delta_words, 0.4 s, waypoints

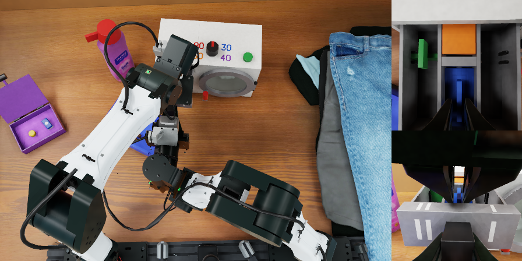R -60 755 313, 9 1 100, 100 -1 -9, 20. L -56 735 363, 2 89 45, 100 2 -8, 11. Camera 894, 0 95 33, 100 0 0

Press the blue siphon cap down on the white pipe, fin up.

R near 1 tipaway 0 close 20 L left 33 up 41 near 5 tipaway 1 tipright 1 open 1
